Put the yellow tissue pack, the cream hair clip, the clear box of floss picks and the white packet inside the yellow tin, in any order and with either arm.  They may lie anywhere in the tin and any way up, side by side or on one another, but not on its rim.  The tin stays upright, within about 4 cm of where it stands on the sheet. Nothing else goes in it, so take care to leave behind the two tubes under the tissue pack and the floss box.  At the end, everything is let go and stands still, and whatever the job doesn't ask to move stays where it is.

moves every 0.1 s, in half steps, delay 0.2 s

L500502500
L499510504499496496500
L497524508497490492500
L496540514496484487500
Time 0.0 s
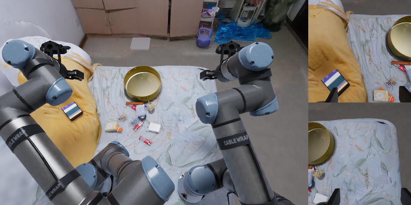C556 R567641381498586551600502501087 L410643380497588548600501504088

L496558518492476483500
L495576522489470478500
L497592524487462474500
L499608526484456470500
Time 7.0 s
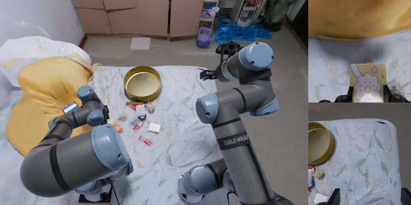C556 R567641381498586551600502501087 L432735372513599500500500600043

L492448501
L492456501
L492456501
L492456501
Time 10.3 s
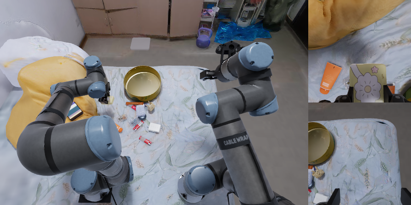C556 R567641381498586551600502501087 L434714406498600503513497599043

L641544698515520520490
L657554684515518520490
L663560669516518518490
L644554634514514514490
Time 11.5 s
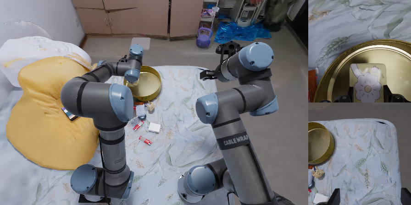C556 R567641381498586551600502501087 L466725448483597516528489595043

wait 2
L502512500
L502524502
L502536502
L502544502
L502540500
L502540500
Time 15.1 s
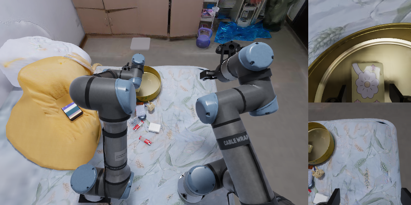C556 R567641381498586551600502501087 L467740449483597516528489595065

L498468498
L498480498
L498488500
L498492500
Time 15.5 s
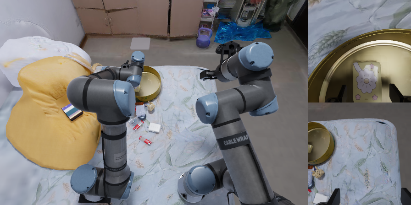C556 R567641381498586551600502501087 L467737449483597516528489595065

L498494500
L498494500
L498494500
L498496500
hold
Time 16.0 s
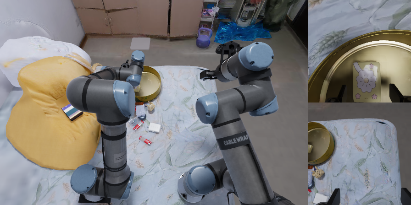C556 R567641381498586551600502501087 L467736449483597516528489595065

hold
hold
hold
hold
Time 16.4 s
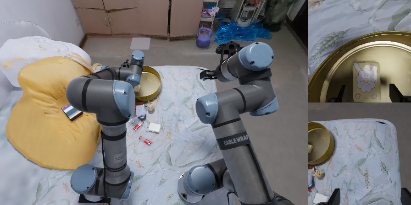C556 R567641381498586551600502501087 L466735449483597517528489595065

L498498500
L488488498500502500500
L476472497498506498500
L458454494498512498500
L441434492496518497500
L423414488498524498500
L408394480499528496500
L395378472499534496500
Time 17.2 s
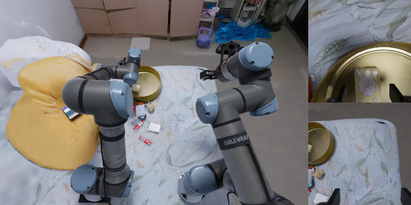C556 R567641381498586551600502501087 L461729449485597517533489594065

L382364462499538496500
L373354451501542496500
L369346438503546496500
L367340424504548499500
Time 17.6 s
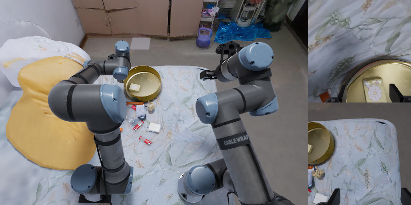C556 R567641381498586551600502501087 L448714445489598518546489588065

L366336412506550499500
L370336398508552501500
L378336387510554501500
L387340376512556504500
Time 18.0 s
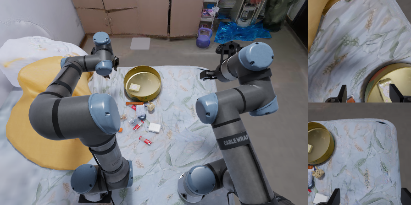C556 R567641381498586551600502501087 L431694436494597522563487577065

L399346368513556506500
L411354363515556510500
L426364359517556512500
L440374359518556515500
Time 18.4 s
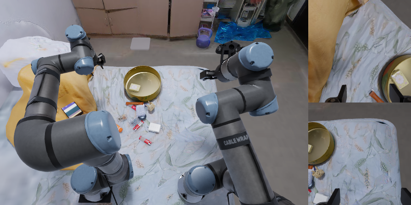C556 R567641381498586551600502501087 L418675422498596527579484560065

L454386361518554517500
L466398364518552518500
L479410372518548518500
L487420381517546520500
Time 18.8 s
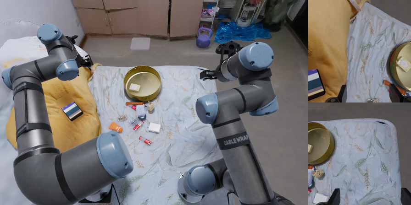C556 R567641381498586551600502501087 L410659405500594535591486539065

L496432391515542520500
L503442402515538520500
L509452414513534520500
L512462427512530518500
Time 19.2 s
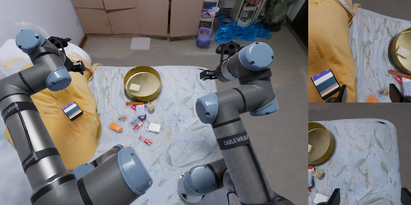C556 R567641381498586551600502501087 L408649391499591542598492520065

L512470441510524515500
L510478455506520513500
L508486469505514509500
L507492481503508506500
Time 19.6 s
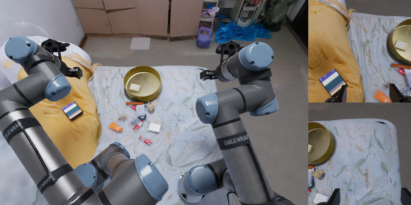C556 R567641381498586551600502501087 L410644382497589546600499508065

L504496488
L503500494
hold
hold
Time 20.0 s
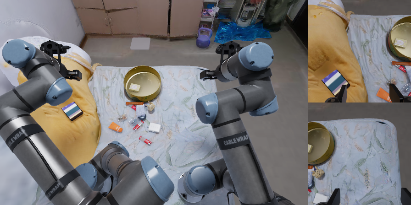C556 R567641381498586551600502501087 L410643380496588548600501505065

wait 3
R482520514496492497500
R432578543489472489500
R355666572479440477500
R364656567479444477500
R300736564470416468500
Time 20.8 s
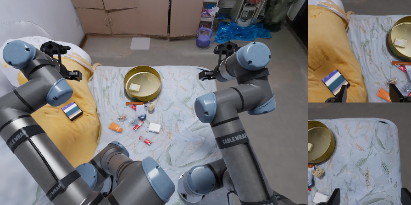C556 R563646384496587548600500507087 L410643380497588548600501505065

R343688542477434473500
R292764517470408464500
R338708503478426471500
R303776464471402462500
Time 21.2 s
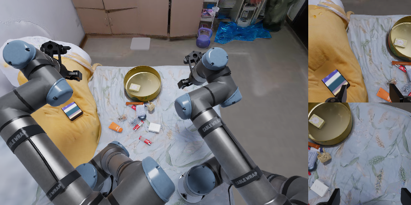C556 R542671392494593537592491538087 L410644380497588548600501505065

R352714460478422471500
R337766418473402462500
R382702428480426471500
R385730394476412467500
